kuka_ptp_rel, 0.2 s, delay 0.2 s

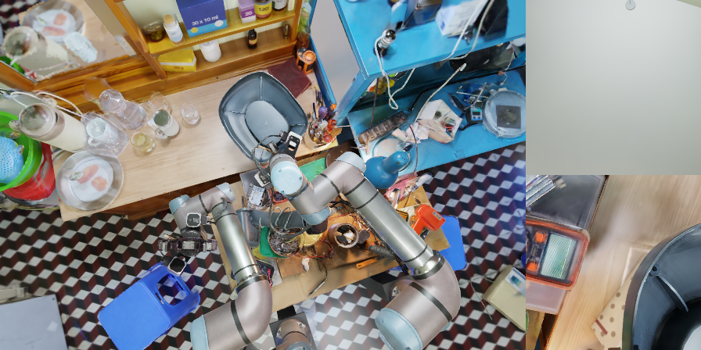R joints 113 -58 57 -109 -105 94, 710 102 257, 40 -12 -91, 89 30 35, 7. L joints 98 -48 73 -298 -97 -26, 508 432 505, -4 -12 99, 33 94 13, 88. Camera 516 227 1229, 14 -5 -99, -31 -95 0

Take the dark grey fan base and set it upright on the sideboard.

R: PTP_REL {A1 0.15, A2 -2.28, A3 1.95, A4 -3.08, A5 3.62, A6 -2.33}
R: GRIP(0.0)
